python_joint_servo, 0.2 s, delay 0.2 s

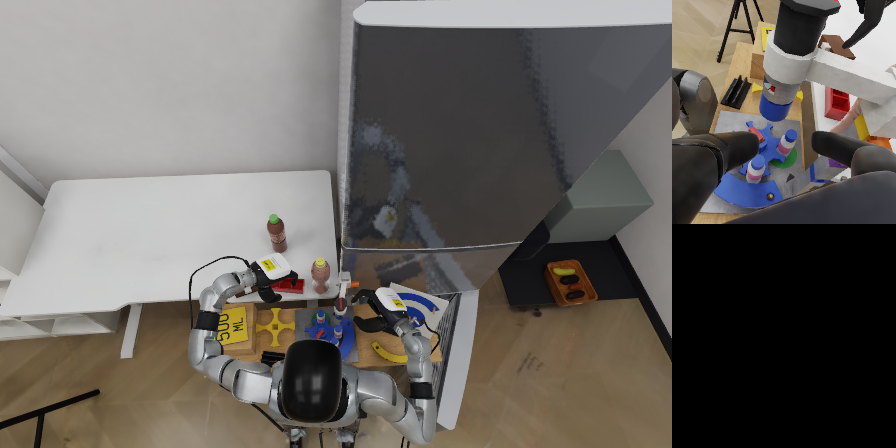R joints 26 -39 -19 -32 -3 -4 39, 252 -105 173, 3 83 -55, 97 12 22, 41, tips -19 95 190, -20 149 198, -18 100 111, -38 101 107, -57 105 101. L joints -25 56 -7 9 15 -42 -50, 311 120 162, -18 -33 -93, 73 -68 9, 47, tips 10 91 194, 11 154 198, 12 102 112, 31 108 109, 50 113 101. Camera -126 -32 1278, 53 0 -85, 4 -100 2
right.servo_j([0.449, -0.684, -0.325, -0.565, -0.049, -0.071, 0.680])
right.gripper.move(0.041)
right.move_thumb(-0.019, 0.095, 0.190)
right.move_index(-0.020, 0.149, 0.198)
right.move_middle(-0.018, 0.100, 0.111)
right.move_ring(-0.038, 0.101, 0.107)
right.move_little(-0.057, 0.105, 0.101)
left.servo_j([-0.430, 0.982, -0.131, 0.153, 0.261, -0.738, -0.865])
left.gripper.move(0.047)
left.move_thumb(0.010, 0.091, 0.194)
left.move_index(0.011, 0.154, 0.198)
left.move_middle(0.012, 0.102, 0.112)
left.move_ring(0.031, 0.108, 0.109)
left.move_little(0.050, 0.113, 0.101)

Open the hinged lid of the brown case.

right.servo_j([0.260, -0.718, -0.237, -0.181, 0.221, -0.172, 0.911])
right.gripper.move(0.050)
left.servo_j([-0.229, 1.028, 0.064, 0.089, 0.694, -0.974, -0.548])
left.gripper.move(0.048)
left.move_index(0.011, 0.153, 0.198)
